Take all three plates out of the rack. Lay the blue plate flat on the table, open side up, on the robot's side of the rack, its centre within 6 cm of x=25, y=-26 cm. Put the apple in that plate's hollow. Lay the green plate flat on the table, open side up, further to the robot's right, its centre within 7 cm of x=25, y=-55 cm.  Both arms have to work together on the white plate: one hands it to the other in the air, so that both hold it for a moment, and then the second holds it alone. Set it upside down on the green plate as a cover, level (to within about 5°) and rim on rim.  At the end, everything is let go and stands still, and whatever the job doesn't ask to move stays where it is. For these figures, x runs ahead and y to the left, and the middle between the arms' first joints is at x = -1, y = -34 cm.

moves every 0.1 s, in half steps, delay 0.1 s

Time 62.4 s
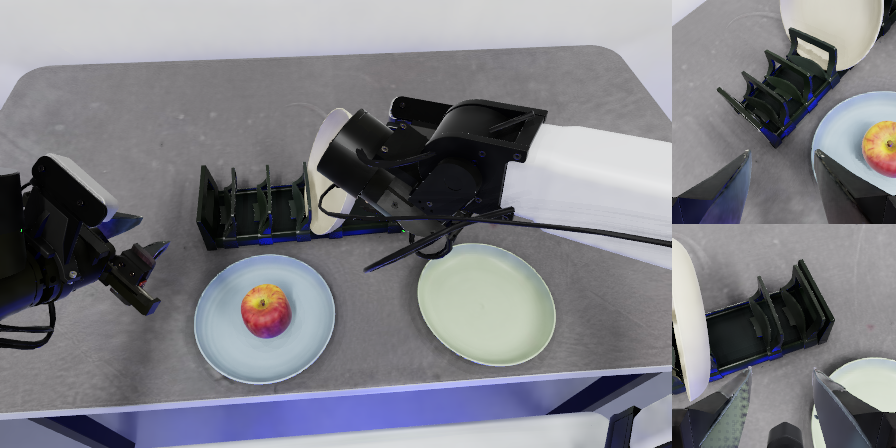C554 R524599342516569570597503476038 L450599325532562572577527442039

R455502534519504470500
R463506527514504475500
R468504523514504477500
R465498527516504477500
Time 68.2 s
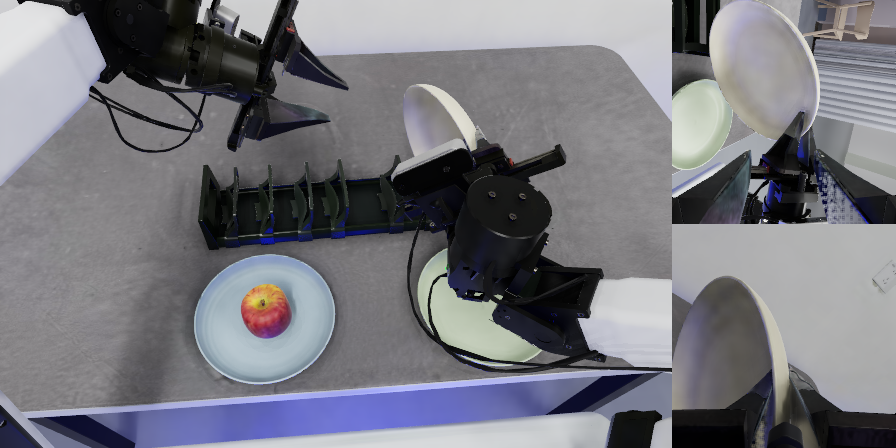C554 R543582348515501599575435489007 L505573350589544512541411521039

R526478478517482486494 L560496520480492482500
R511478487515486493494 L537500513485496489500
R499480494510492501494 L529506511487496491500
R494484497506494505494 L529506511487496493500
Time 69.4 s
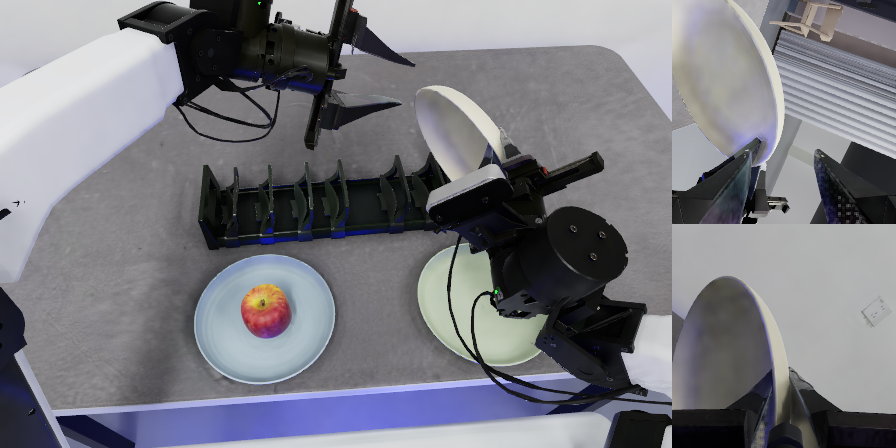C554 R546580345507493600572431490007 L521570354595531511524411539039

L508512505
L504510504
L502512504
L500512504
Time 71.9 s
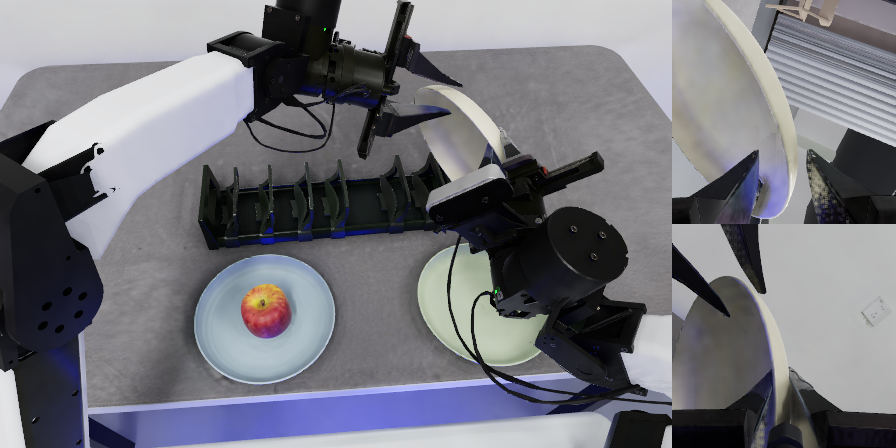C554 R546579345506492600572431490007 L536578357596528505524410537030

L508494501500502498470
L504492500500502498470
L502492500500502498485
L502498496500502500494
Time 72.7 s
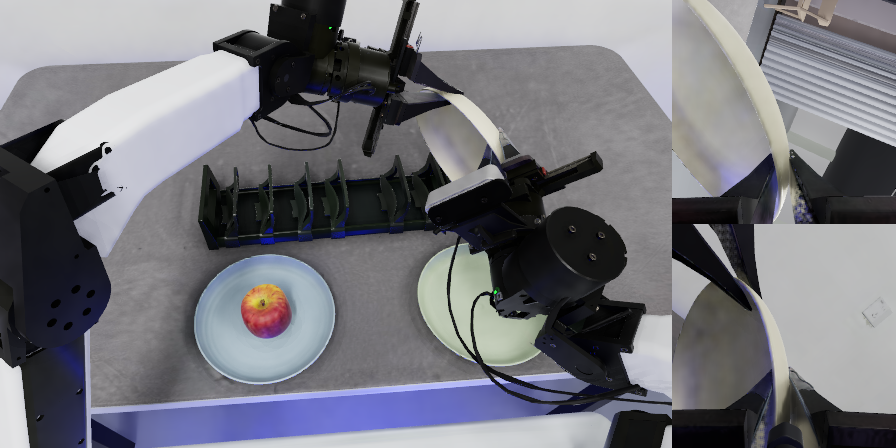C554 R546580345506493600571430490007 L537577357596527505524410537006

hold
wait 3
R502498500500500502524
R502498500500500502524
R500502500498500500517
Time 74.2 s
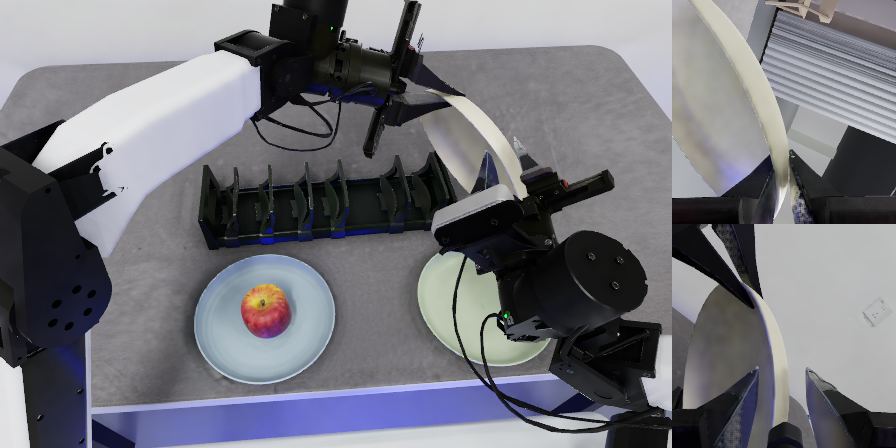C554 R546580337505494600573432492029 L538577356596527504524410537006

R547508450476498502500
R538510463480498500500
R543522474472496493500
R557518475464494495500
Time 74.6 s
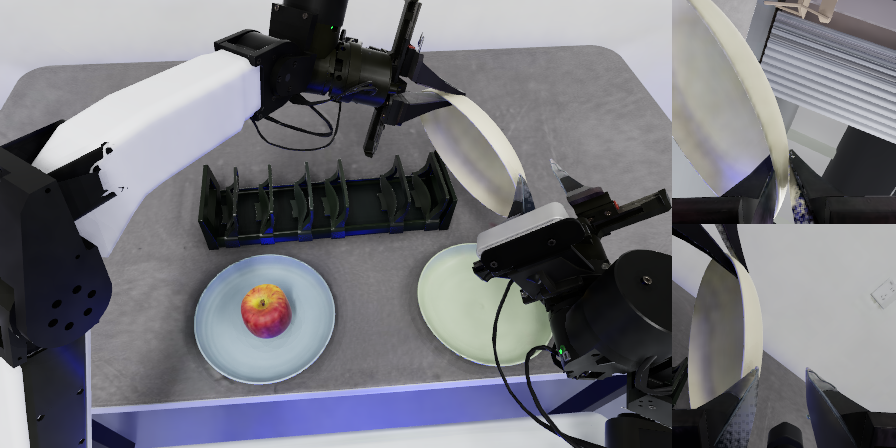C554 R554580330502507600573431503029 L538577356596527504524410537006

R562522486461496490500
R551538497460494480500
R536540501460492476500 L512510475510490497494
R532534503462492478500 L523520450522482496494
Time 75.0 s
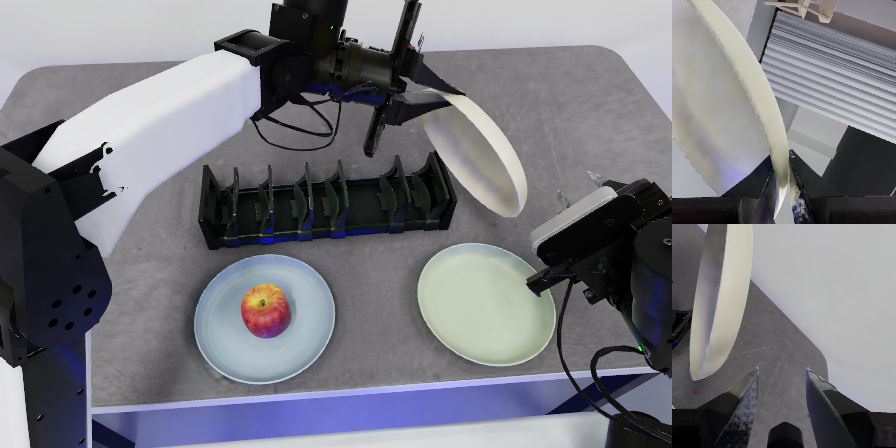C554 R565583329502531595566428521029 L537579356596527507523409536006

R518522502477494486500 L522508458518486496494
R519522494475494492500 L522502462521484494494
R529524491467494491500 L518514457525478494494
R521518492476496494500 L517512463518484498494
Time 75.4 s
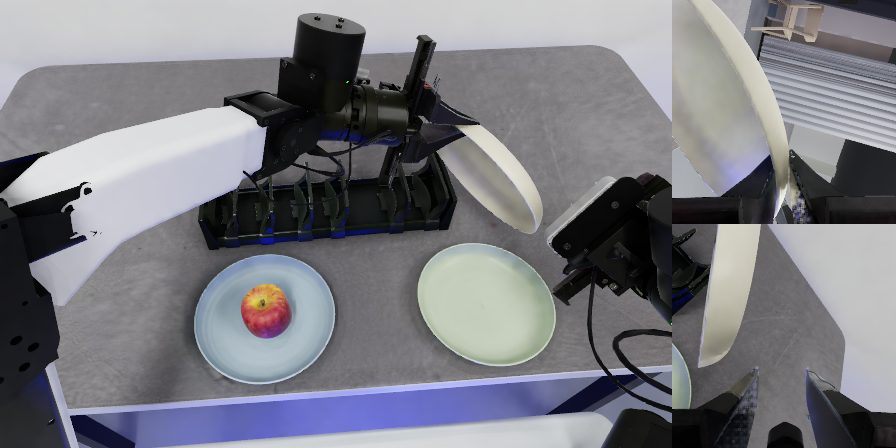C554 R569588328504546589560428535029 L542582347595524519519405526006

R516520483474492498500 L520508460520486496494
R524522476466494501500 L516516457525478494494
R516514481476494502500 L513512465518486496494
R507516472475494508500 L511516465518488496494
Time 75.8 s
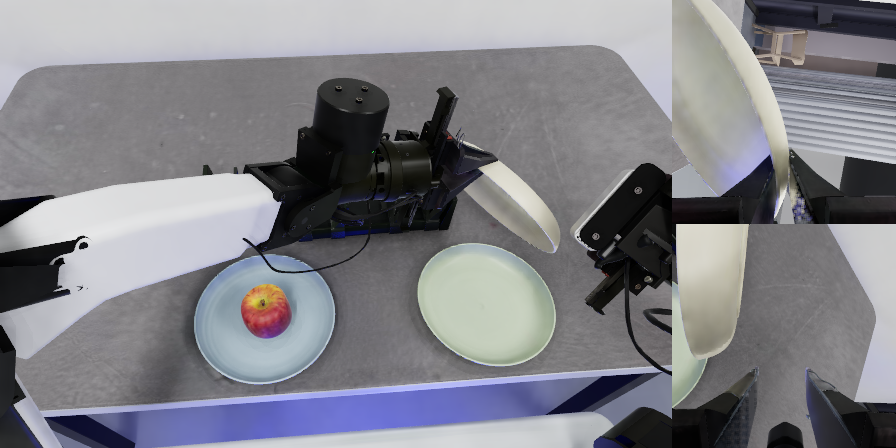C554 R575592325503564577558436551029 L547586337593519530515402516006

R511512463468496515500 L507526463522482496494
R507508470477496512500 L509522467516488497494
R497506468478494516500 L505522464514490497494
R498500462476498524500 L501532464516486496494
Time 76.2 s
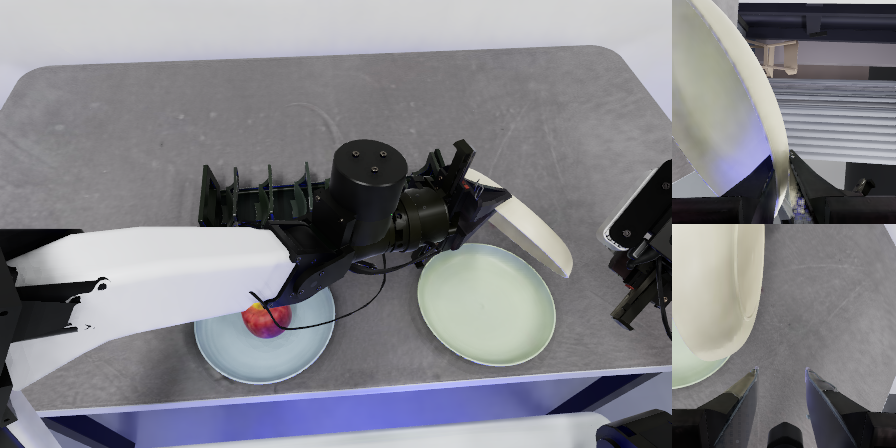C554 R577594319497575566563450560029 L548591331591514539512401507006

R495498471484498521500 L503530468512490499494
R485496470486496521500 L505526470512492499494
R487490471488498523500 L501526472514490497494
R487488471488498525500 L503536466512490499494
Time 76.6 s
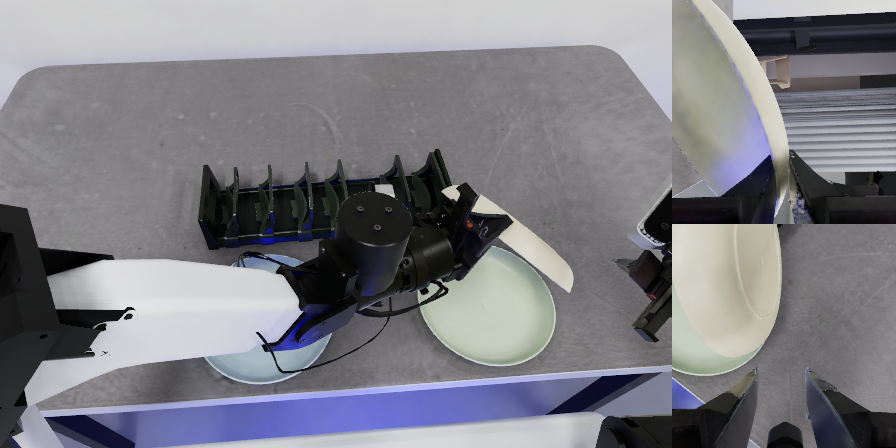C554 R577593314487581558570466563029 L550597324589510545511401500006

R486494481492496517500 L500520480508494499494
R489498491497496508500 L497512488508494499495
R494498497 L497514486508494499494
R496498500 L500522482506494501494
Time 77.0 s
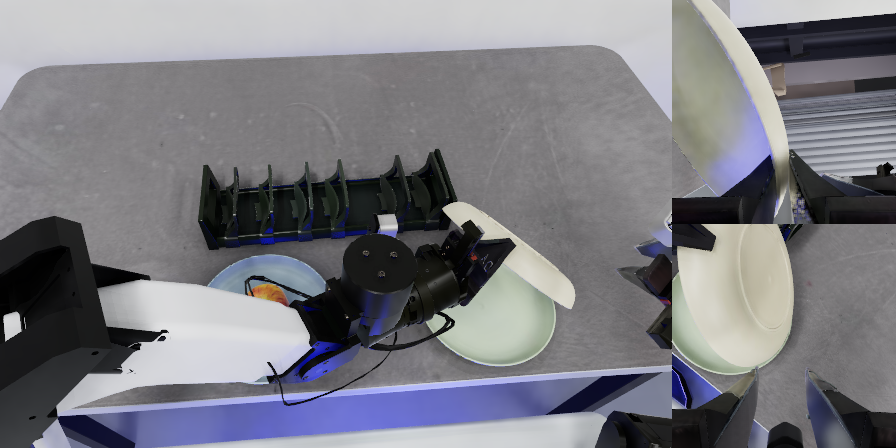C554 R575593312481582554571473565029 L550601320587507549510401496006

R496498500 L499518484504496500495
R498498500 L497514488504496500495
L497514488506496503495
L497514488506496503494
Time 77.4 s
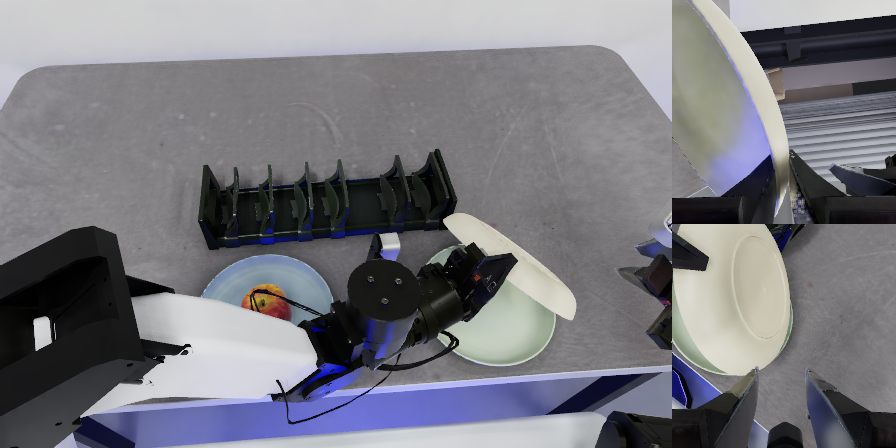C554 R575593311481582554571473565029 L551603317586505550510401494006

L497514488
L497512492
L496510496
L496508498
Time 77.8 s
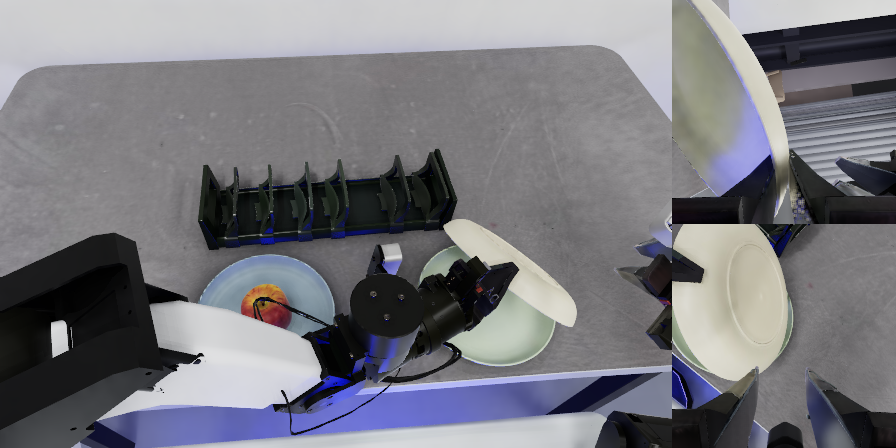C554 R575592311480582555571474565029 L551604316586504551510401492006

L494506497
L494506497
L494506497
L498502498
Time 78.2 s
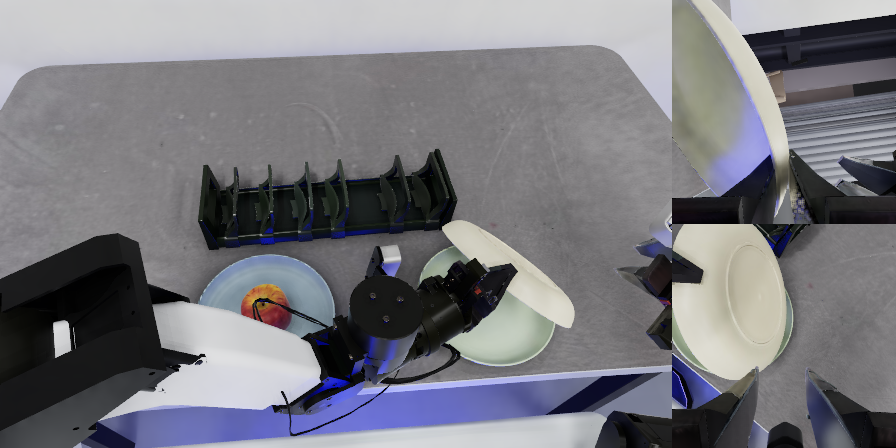C554 R575592311480581555571474565029 L551605316586505551510401492006

hold
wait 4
L498510500500498502495
L496518500498496504495
L496522500497494506495
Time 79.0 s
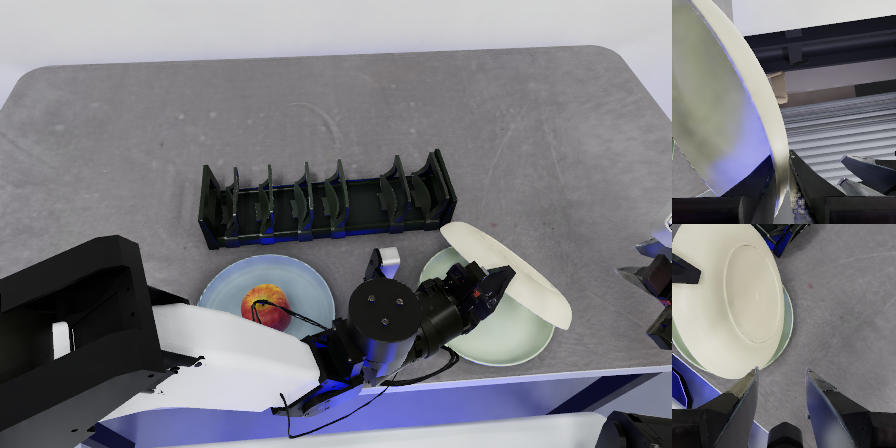C554 R575592311480581555571474565029 L550606316585506553511401492006

L496526500495494508495
L498518500495496506514
L500508500498498504505
L497510494495502506507
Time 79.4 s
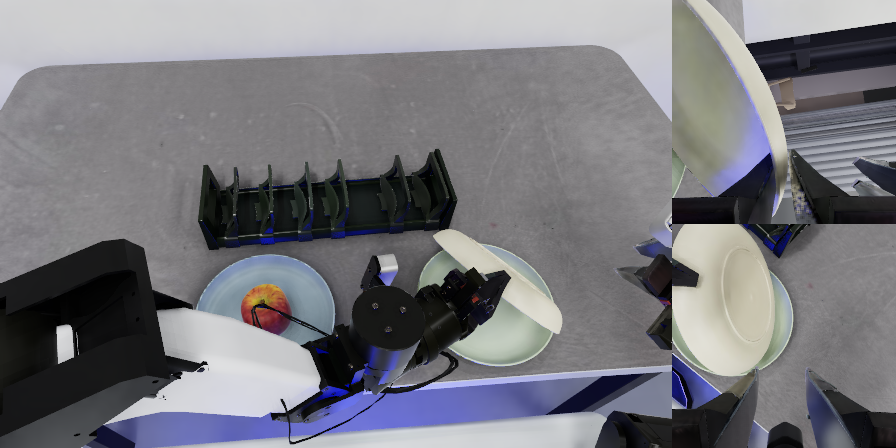C554 R575592311480581555571474565029 L550608316583508555514401493013

L491516489493504509500
L486524483489506511509
L486528481487508513508
L486532479487510515513
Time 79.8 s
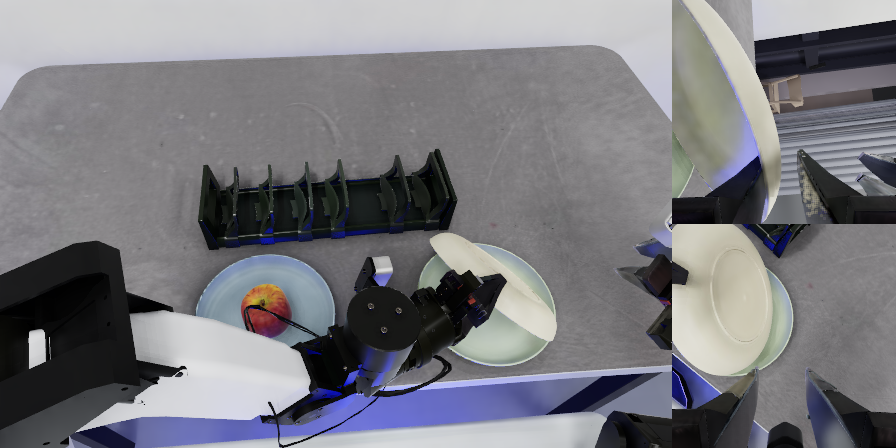C554 R575592311480581555571474565029 L548609314584513553518402496020

L484536476484510517510
L482544474482510520516
L482548474482512522512
L482552476482512522518
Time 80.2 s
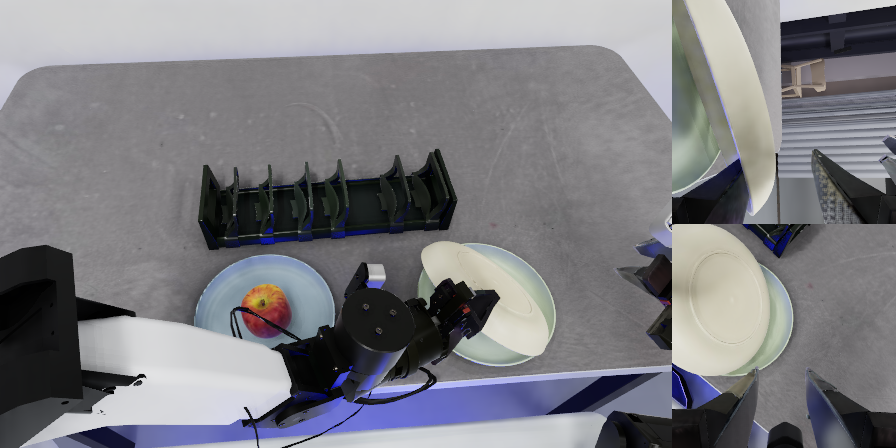C554 R575592311480581555571474565029 L544615309585527545529404503041

L484554478480512522513
L488554481480512522517
L490554483480512522512
L493546485482510520515
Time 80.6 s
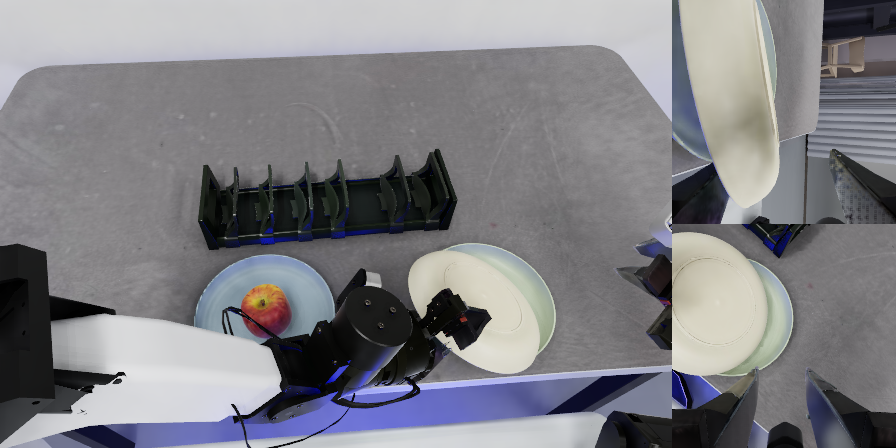C554 R575592311480581555571474565029 L542624306583543535543410510064

L499538490486508517510
L499530492489506511505
L501526494491504509508
L500522496491504509507
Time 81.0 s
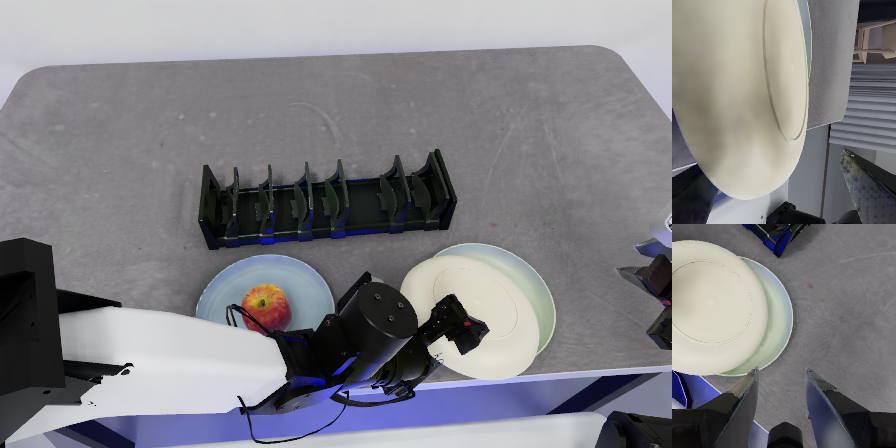C554 R575592311480581555571473565029 L541629304581551529550414514076

L500522496491504509500
L500518498493504507500
L502518498495504508506
L502518498495504508506
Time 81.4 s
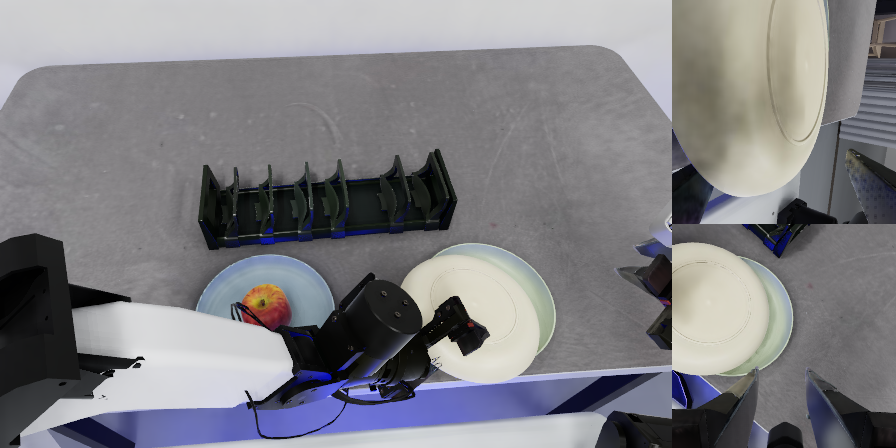C554 R575592311480581555571473565029 L541632303579555526553417515082

L502520498493504507500
L500516500493502505500
L500510500
L500504500
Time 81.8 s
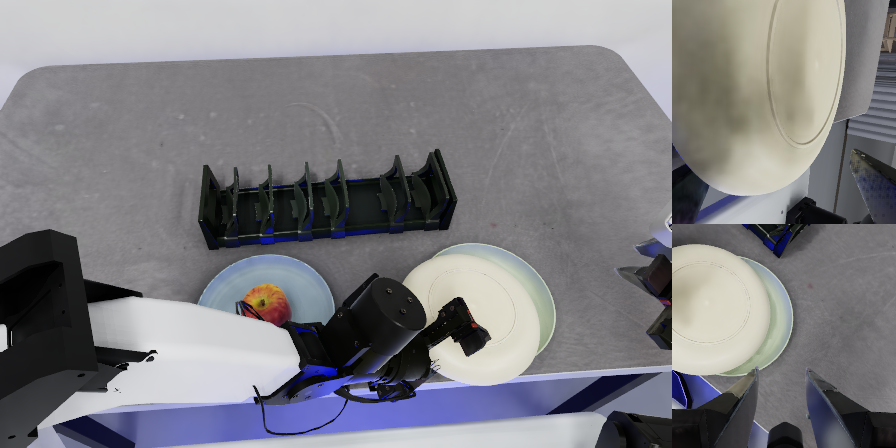C554 R575592311480581555571473565029 L541634303578558523556418516085

L500504500
L500504500
hold
hold
